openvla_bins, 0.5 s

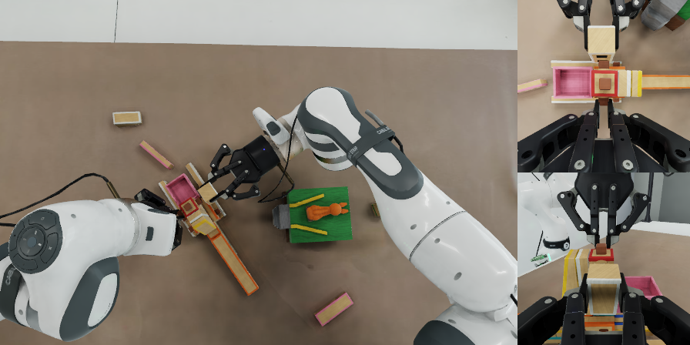R -105 42 719, -81 58 -4, -58 -80 15, 32. L -176 94 708, 23 5 97, 57 80 -17, 13. Camera 864, 2 -15 -99

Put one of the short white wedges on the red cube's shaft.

128 129 128 128 128 128 1 128 128 128 127 128 128 0
